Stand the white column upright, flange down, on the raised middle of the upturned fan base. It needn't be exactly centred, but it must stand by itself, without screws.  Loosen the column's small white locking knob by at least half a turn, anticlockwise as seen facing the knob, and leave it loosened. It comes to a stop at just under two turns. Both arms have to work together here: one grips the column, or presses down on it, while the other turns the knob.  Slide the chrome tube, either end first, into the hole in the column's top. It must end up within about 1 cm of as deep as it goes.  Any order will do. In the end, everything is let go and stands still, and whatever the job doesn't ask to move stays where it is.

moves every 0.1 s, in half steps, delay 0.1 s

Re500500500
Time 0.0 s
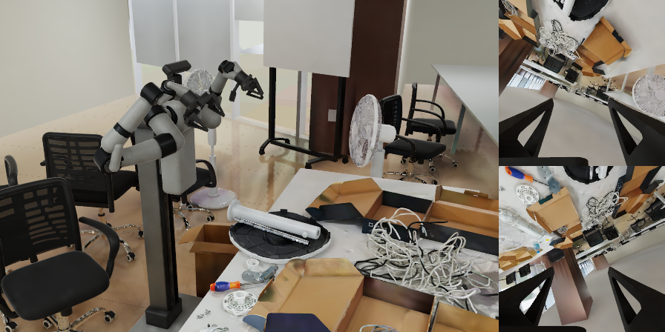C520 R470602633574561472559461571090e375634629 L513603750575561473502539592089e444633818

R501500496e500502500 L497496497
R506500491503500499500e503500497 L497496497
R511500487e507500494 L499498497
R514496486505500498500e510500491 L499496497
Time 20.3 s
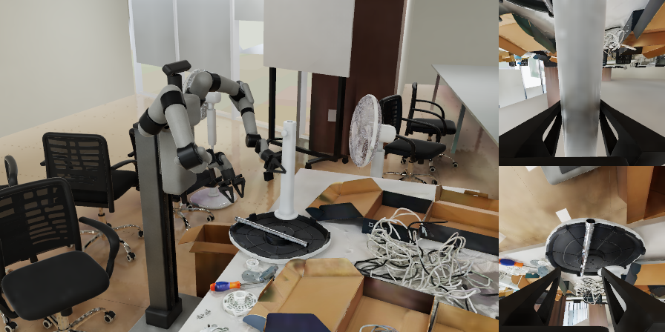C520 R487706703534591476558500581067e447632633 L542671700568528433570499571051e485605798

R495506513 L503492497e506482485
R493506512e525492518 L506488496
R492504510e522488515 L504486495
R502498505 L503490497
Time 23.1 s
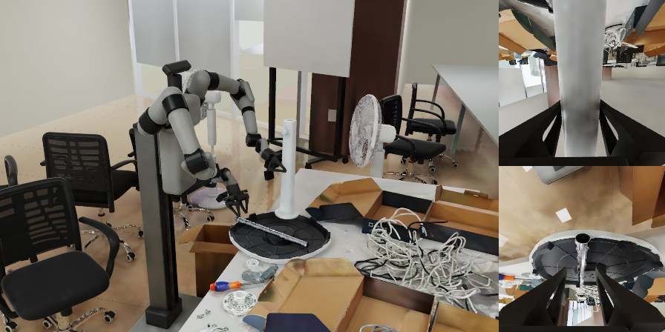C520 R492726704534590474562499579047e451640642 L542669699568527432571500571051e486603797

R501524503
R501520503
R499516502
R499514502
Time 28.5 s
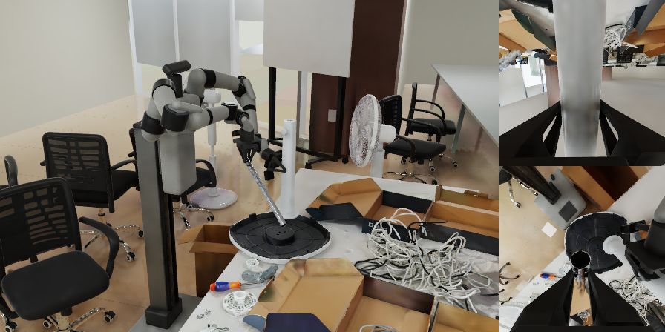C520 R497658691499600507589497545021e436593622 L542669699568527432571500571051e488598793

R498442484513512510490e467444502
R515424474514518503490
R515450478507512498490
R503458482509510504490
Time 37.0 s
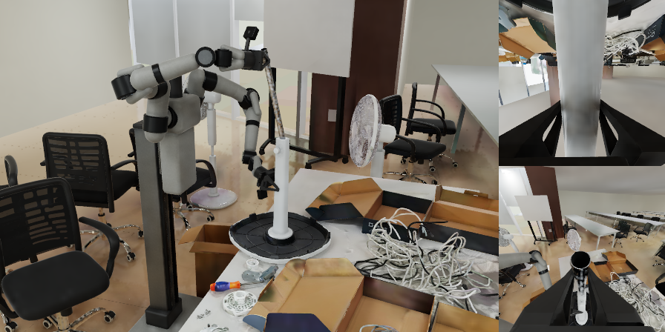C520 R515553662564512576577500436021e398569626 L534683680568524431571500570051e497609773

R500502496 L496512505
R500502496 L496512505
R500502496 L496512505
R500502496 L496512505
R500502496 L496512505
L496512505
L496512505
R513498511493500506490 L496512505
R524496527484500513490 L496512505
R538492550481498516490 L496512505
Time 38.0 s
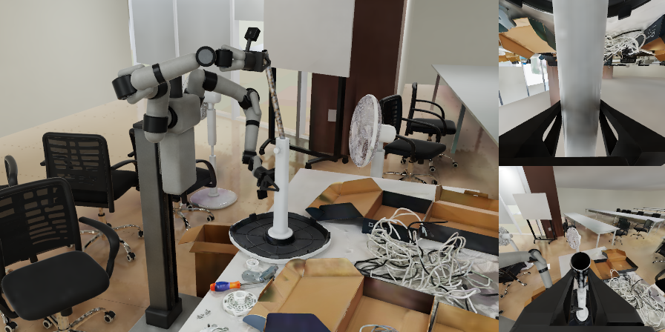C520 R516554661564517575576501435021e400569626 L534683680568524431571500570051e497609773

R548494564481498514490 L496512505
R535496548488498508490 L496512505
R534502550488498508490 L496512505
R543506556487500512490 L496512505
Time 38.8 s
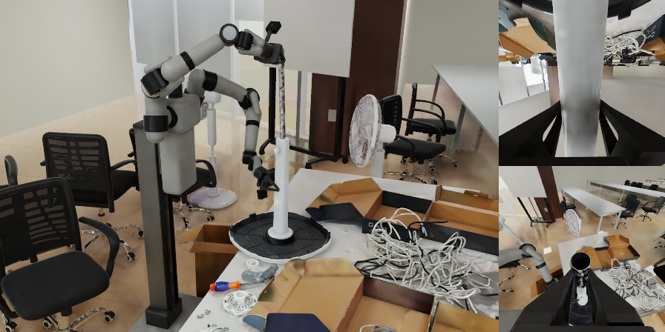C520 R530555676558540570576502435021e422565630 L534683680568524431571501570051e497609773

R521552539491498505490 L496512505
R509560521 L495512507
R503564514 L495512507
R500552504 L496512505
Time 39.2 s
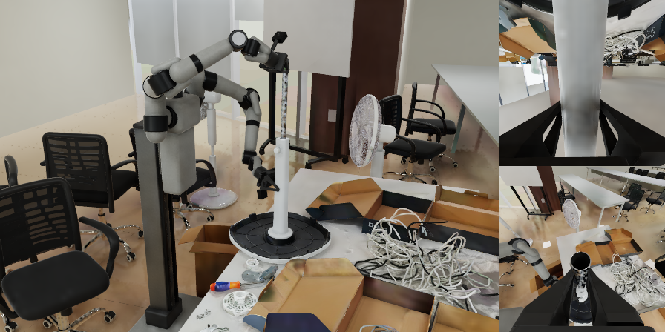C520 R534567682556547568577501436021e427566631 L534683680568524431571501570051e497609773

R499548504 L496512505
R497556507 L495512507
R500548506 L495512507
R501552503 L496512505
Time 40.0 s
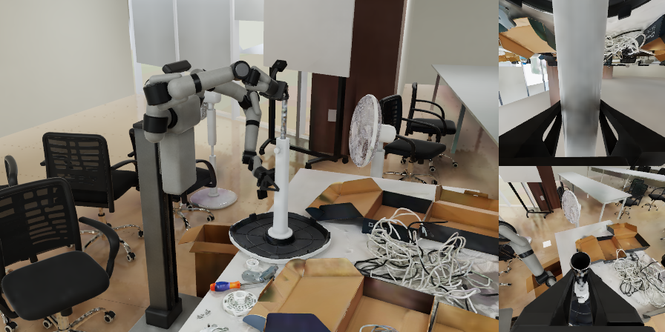C520 R534590681556547568577502436021e424574625 L534683680568524431571501570051e497609773

R499550508 L494512504
R500552506 L494512504
R499558508 L496512505
R499550508 L495512507
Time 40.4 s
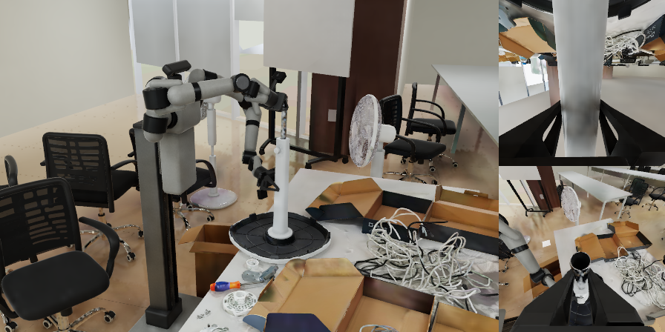C520 R533602682556547568577501436021e423578623 L534683680568524431571501570051e497609773

R500552506 L495512507
R499554508 L495512507
R499546508 L494512504
R500540506 L494512504
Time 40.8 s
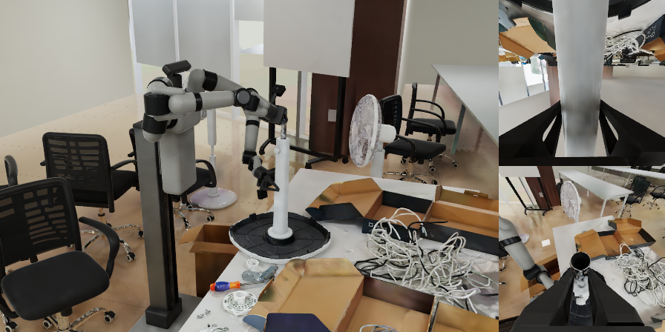C520 R533614682556547568577502436021e423582621 L534683680568524431571501570051e497609773

R501530509 L494512504
R501528509 L495512507
R501514509 L495514507
R501508509 L495512507
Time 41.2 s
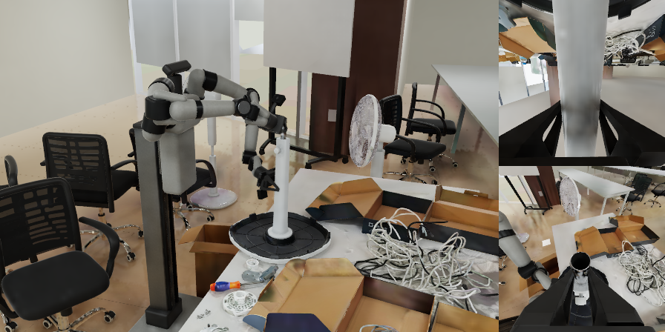C520 R533622681556547568577502436021e424585620 L534683680568524431571501570051e497609773

R500510511 L494512504
R500512511 L494512504
R501506509 L493514506
R502504512 L495514507
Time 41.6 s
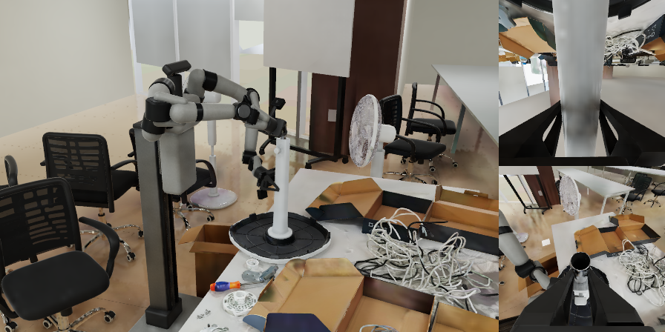C520 R533625681556547568577502436021e424587620 L534683680568524431571501570051e497609773

R502506512 L495514507
R503506510 L493514506
R502508507 L493514506
R502502507 L493512506
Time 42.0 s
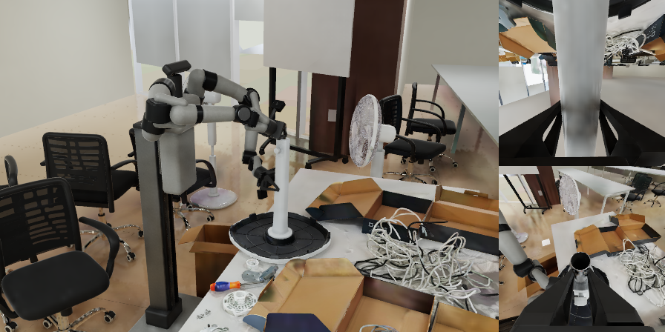C520 R533627681556547568577502436021e424587619 L534683680568524431571501570051e497609773

R502502507 L495514507
R502502507 L494512504
R502502507 L494512504
R500502506 L495514507
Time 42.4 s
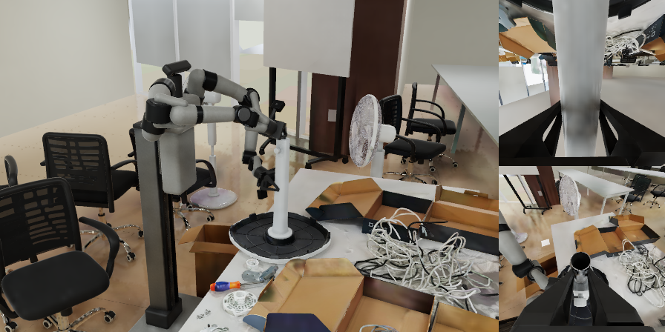C520 R533627681557546568577501436021e424588619 L534683680568524431571501570051e497609773

R500502504 L495512507
R500502504 L493512506
R500502504 L494512504
R500502504 L494512504
R500500504 L493514506
R500502504 L495514507
R500500504 L494512504
R500502504 L494512504
R500502506 L495512507
R500502504 L495514507
R500500504 L494512504
R500500504500500500526 L493512506
R500502504500500500526 L495514507
R498502506500500500522 L494512504
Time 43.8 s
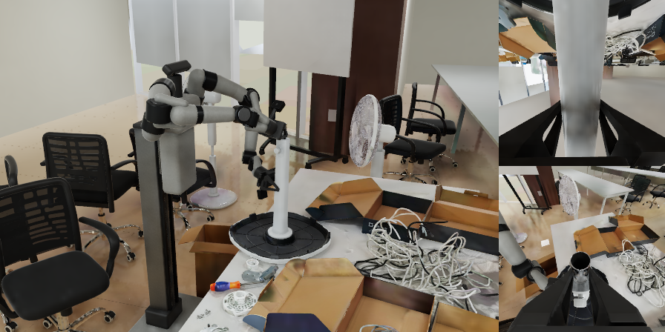C520 R533627681557546568576501435033e425588619 L534683680568524431571501570051e497609773

R500496506500500500505 L494512504
R500494506 L495512507
R500494506 L495512507
R499494508 L494512504
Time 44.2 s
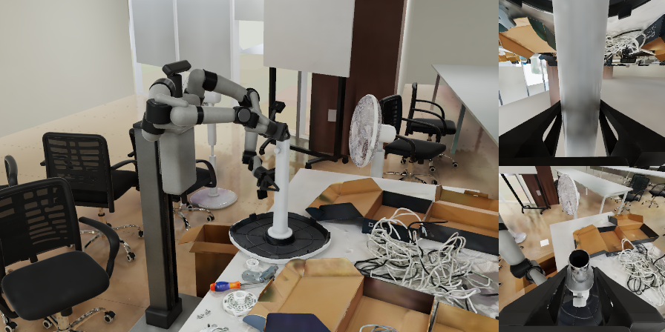C520 R533628681557547567576501435046e424588619 L534683680568524431571501570051e497609773

R487496495515502506500 L494512504
R474496483527506513500 L493514506
R466498472532510517500 L495512507
R467498470532510517500 L493512506
R468498477532508517500 L494512504
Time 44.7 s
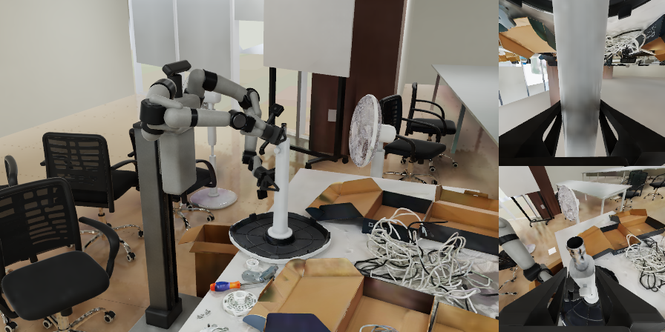C520 R529628677557540571571519432046e419588618 L534683680568524431571501570051e497609773

R469500475532508517500 L494512504
R475502482533508515500 L493514506
R480506486533510515500 L493514506
R485510494533508515500 L493512506
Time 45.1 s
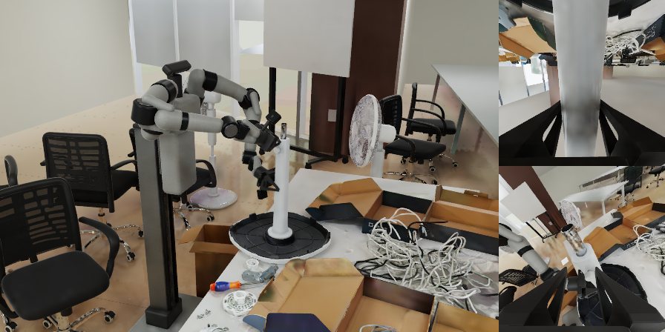C520 R524629672559531575562542434046e413588617 L534683680568524431571501570051e497609773

R490510498533508515500 L495512507
R496512500533508515500 L494512504
R497514501533510515500 L494512504
R499516497535510516500 L494512504
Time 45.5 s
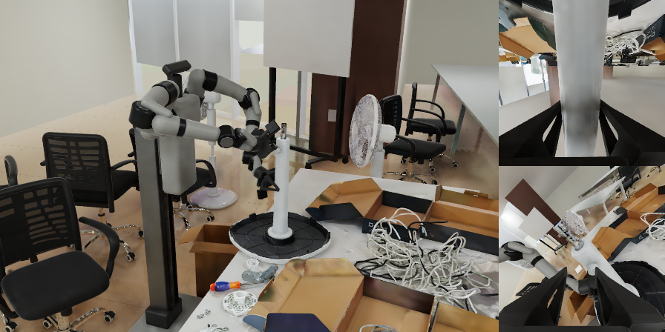C520 R522633672561521577552563442046e412591617 L534683680568524431571501570051e497609773

R498516495532510517500 L493512506
R498514493532510517500 L493512506
R499514497533510515500 L493512506
R499516497533510515500 L494512504
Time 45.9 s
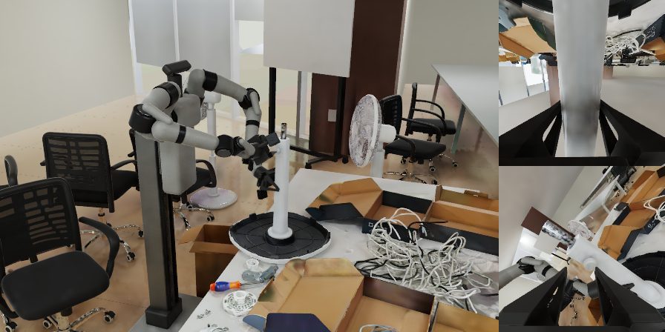C520 R522637672564511576539580455046e412594616 L534683680568524431571501570051e497609773

R500516496533510515500 L494512504
R504510500527508513500 L493514506
R507510505523508511500 L493512506
R514504514517504507500 L493512506
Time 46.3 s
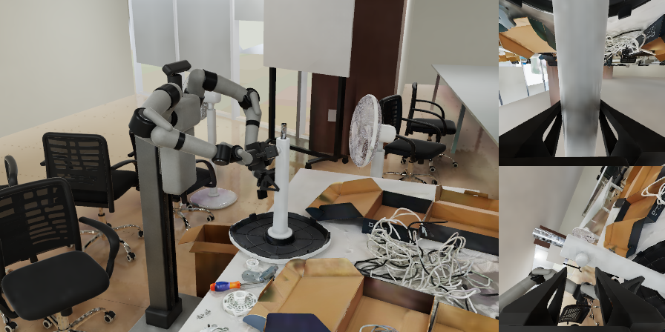C520 R521641671569504572527591470046e413597615 L534683680568524431571501570051e497609773

R516498519510502502500 L494512504
R516494513506502500500 L494512504
R515494510e508520497 L493514506
R515494510e508522497 L495512507
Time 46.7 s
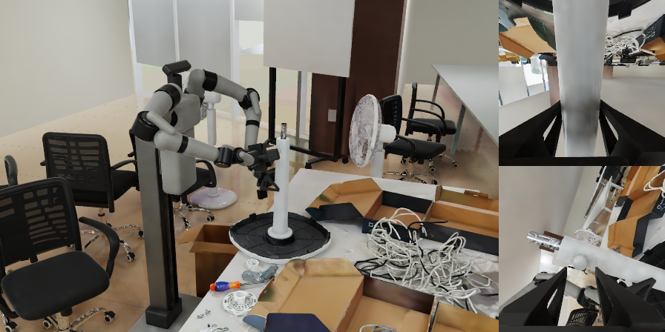C520 R523642674570501571523594475046e415600615 L534683680568524431571501570051e497609773

R511492515 L495512507
R510490517 L494512504
R514486514 L494512504
R513486510 L494512504
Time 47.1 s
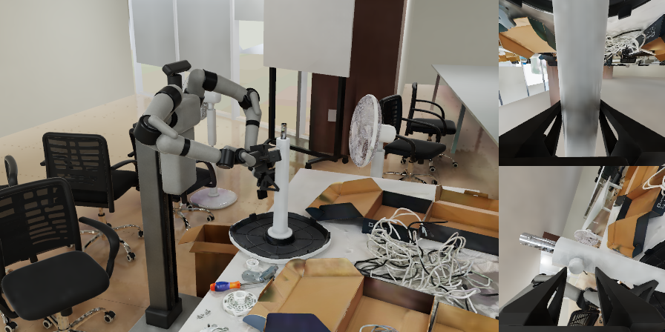C520 R525643676570502571522594476046e416603615 L534683680568524431571501570051e497609773

R509488504501500498460 L495512507
R507488498501500498460 L495512507
R507490498499500497469 L494512504
R507498494498502499476 L492512503
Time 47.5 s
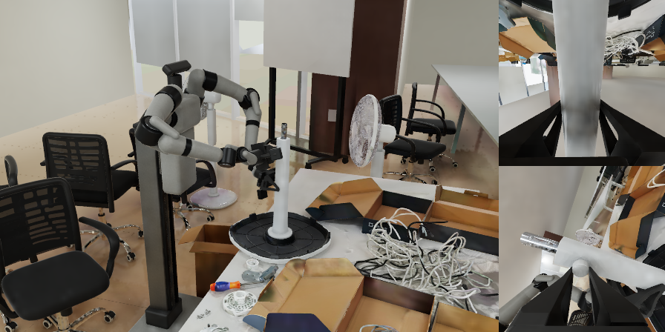C520 R526642677569501572524594476025e417604615 L534683680568524431571501570051e497609773

R507496494500502500476 L494512504
R507496494500502500476 L494514504
R506496496 L494512504
R504498495 L493512506
R505496493 L493512506
R507496494 L494512504
R506496496e499508497 L492512503
R505498493 L492512503
R504496495 L492512503
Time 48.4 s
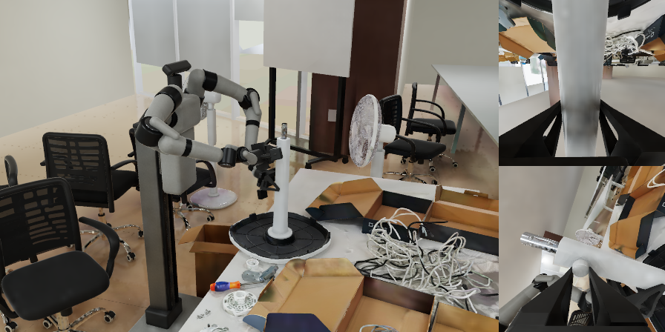C520 R526642677569501572524594476025e417604615 L534683680568524431571501571051e497609773

R503496497 L492512503
R503496497 L492512503
R503496497474502473490 L492512503
R503496497446502446490 L492512503
R504492495440500435490 L492512503
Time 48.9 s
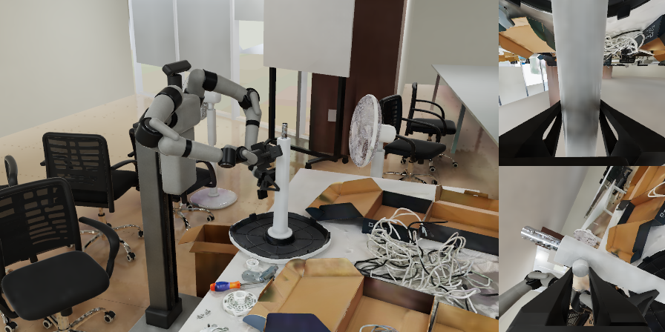C520 R526642678570501572536586464025e417605614 L534683680569524431571501571051e497609773

R502492494439500437490 L492512503
R501490496440500435490 L492512503
R503488497440500435490 L494512504
R505488498441500436490 L496512505
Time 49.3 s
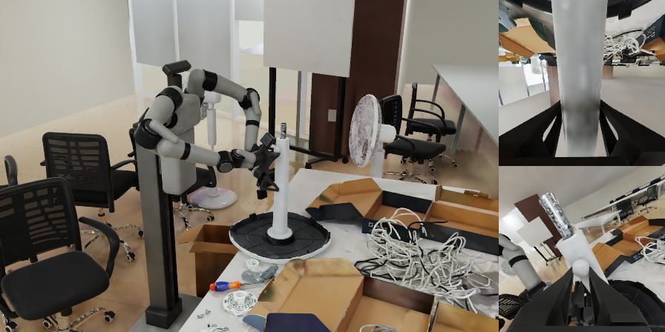C520 R526643676570502571566537435025e416606615 L534683680568524431571500570051e497609773

R506488500441500436490 L496510505
R506486502440500435490 L498510506
R503486503440500435490 L498510506
R502486505440498435490 L498510506
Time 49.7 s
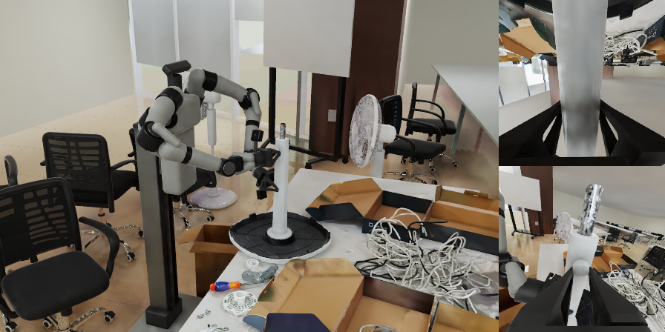C520 R527643675571502570568473432025e418608615 L533683679568524430572500570051e497609773

R502490507441496436490 L500510506
R502490507441496436490 L500510506
R501488509439498437490 L500510506
R500488511439498437490 L500510506
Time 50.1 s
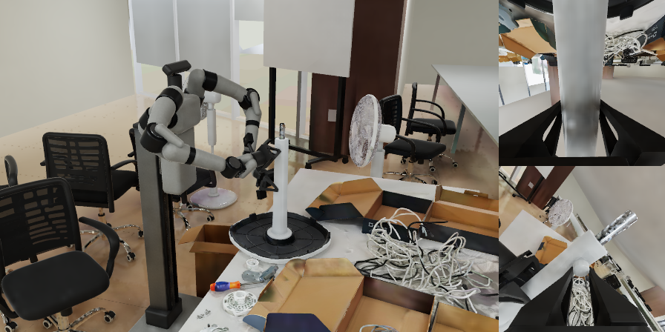C520 R528642674572501570542420458025e421610615 L533683679567524430572500569051e497609773

R499490514439496437490e495526496 L500510504
R499492513439496437490e491536494 L500510504
R495500513442498440490 L500510504
R495500513442498440490 L500510506
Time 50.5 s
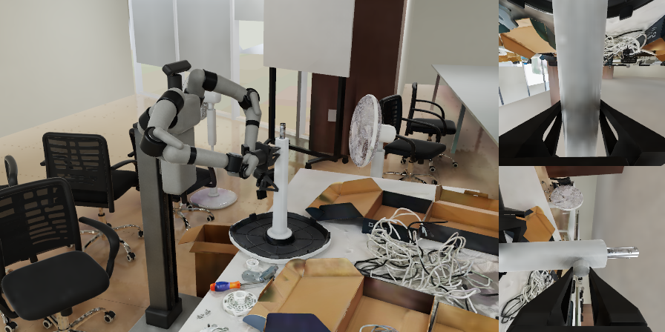C520 R528640674572500570498400503025e420614614 L533683679568524430572501570051e497609773

R496500511440498440490 L500510506
R493508512441498442490 L499510504
R494508509441498442490 L499510504
R494510509441498442490e477610521 L499510504
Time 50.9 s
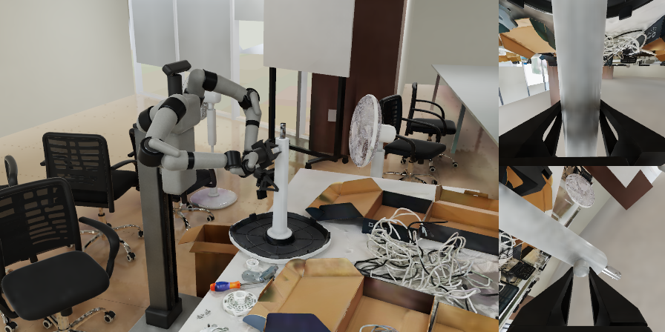C520 R528638675571499571454423545025e417624614 L533683680568524430572501570051e497609773

R494516509443500443490 L499510504
R495518507471500471490 L497510503
R498516506495498496490e496510505 L499512504
R499514504e500490496 L499512504
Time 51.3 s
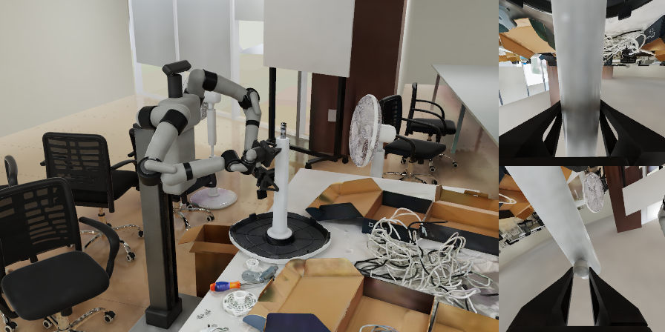C520 R528638676571499570435459565025e414641618 L534683680568524431571501570051e497609773

R497514503 L498512506
R497514503 L498512506
R497514503 L498512506
R497514503 L499512504
R497514503 L499512504
R499514504500500504530 L498512506
R499514504500500504530 L498512506
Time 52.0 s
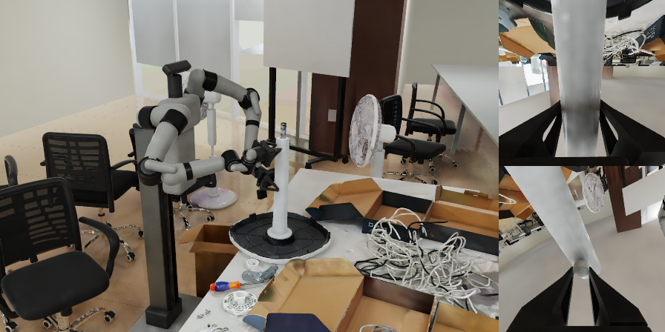C520 R528638676571499570435459565026e414641618 L534683680568524431571501570051e497609773

R499512504500500504526 L499512504
R501500496499502502506 L499512504
R501498496 L498512506
R503496497 L498512506
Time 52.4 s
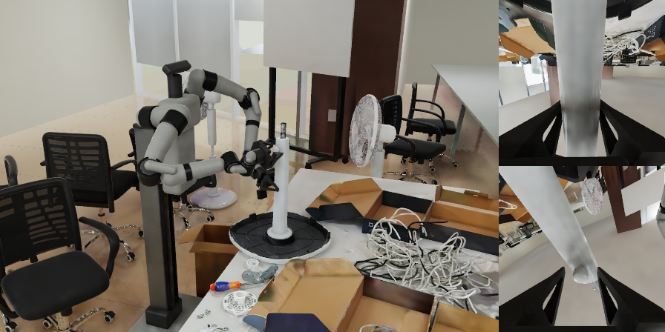C520 R527640677571500571436457564053e413641619 L534683680568524431571501570051e497609773

R503496497 L498512506
R503496497 L499510504502500501539
R503496497 L498512506502500501539
R503494497 L499508504502500501534
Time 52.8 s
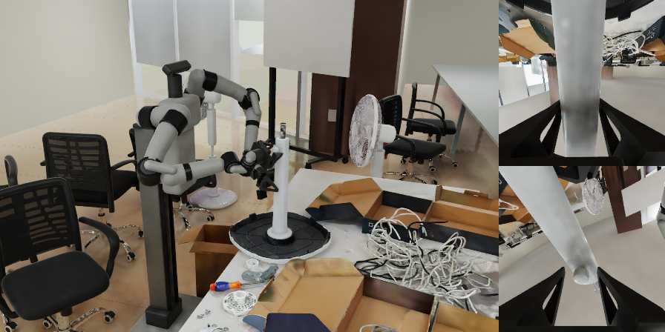C520 R527640677571501571436457564053e413641618 L533685681568525431571500570065e497609773

R503494497 L504492495498500499514
R503496499 L507488494
R503498499 L507488494
R503496497 L506488496
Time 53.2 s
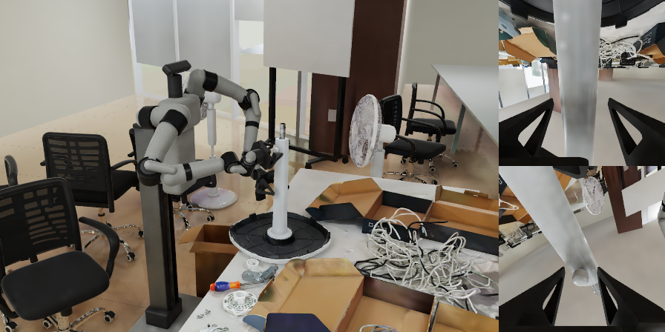C520 R527641677571501571436457564053e412641618 L532686681567527431571500570088e497610774

R503496497 L506488496
R485496483511500511500 L487490510
R470494467523500522500 L473490526
R459498456526500527500 L461486538
R458506464525500525500e453502499 L466480538
R468508477517500517500 L479476526
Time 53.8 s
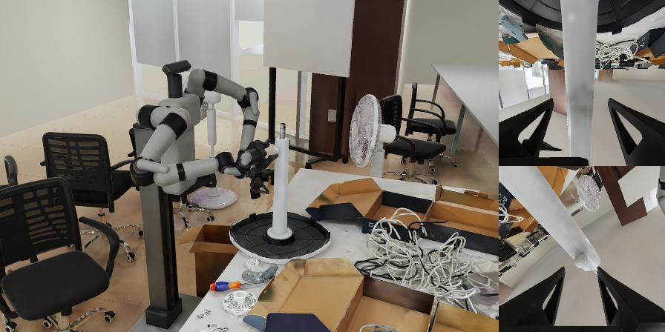C520 R522639670571500570444439557053e407640618 L526687687567528432571500570088e496609777

R476506484512500513500 L486476518
R480498486511500511500 L484476518
R482498486507500509500 L483478515
R484500492506498507500e485522511 L489480511
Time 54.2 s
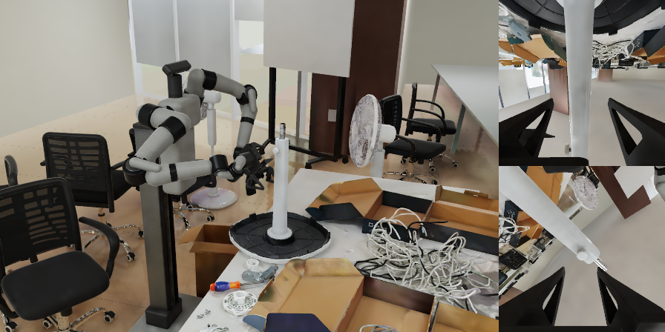C520 R517640665572500570451429551053e401640617 L522685692567528432571500570088e494606780

R487498495505498504500e489534517 L493480508
R492496493507502503500 L493482506
R492496493507502505500 L493482506
R491496494505500504500e494526515 L493482506e491496518
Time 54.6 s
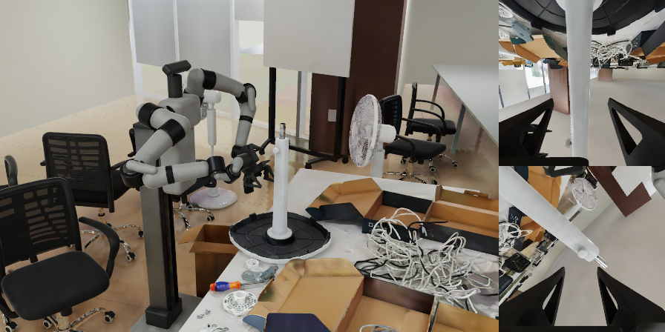C520 R515640663571500570453426548053e399643619 L519684694567528432571500570088e493604782

R491498494502500505500e496536520 L493482506e491498518
R497494492 L498488506
R500494496 L501490498
R501494498e503512508 L500492496
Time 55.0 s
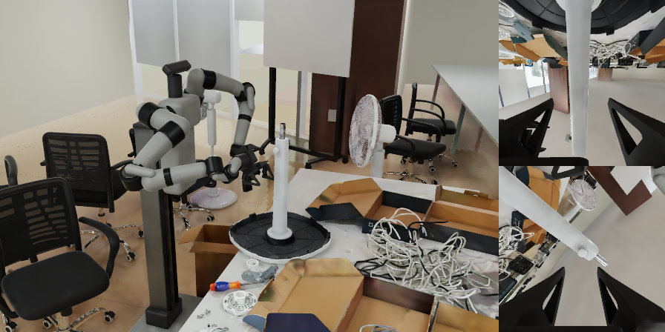C520 R513641663571502570456423547053e398647621 L518683696568527432571500570088e492604784

R503494499e504512506 L500492496
R503496497 L500492496
R501496498 L500492496
R501496498 L501492496
